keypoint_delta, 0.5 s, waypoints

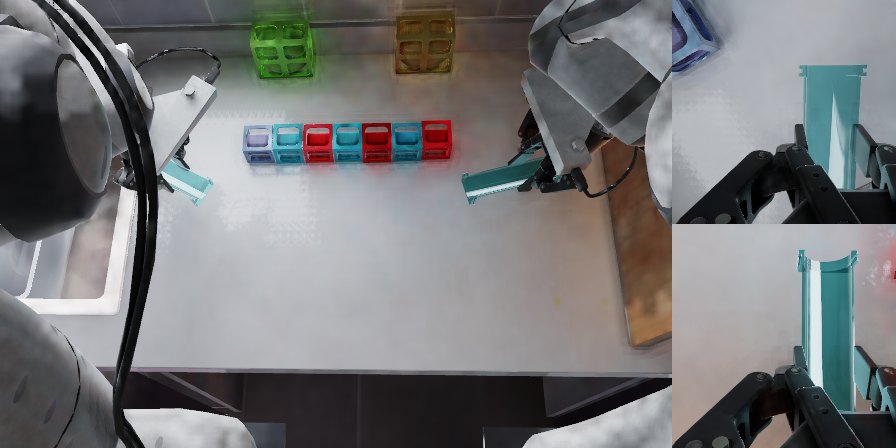R 213 859 420, -42 90 -8, -23 -2 97, 37. L -301 864 436, 13 99 -6, -50 1 -86, 38. Camera 912, -6 92 38, 100 7 0

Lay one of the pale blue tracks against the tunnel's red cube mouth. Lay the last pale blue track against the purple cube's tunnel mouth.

R495502536497503549520505478 L515504535528500540478501480
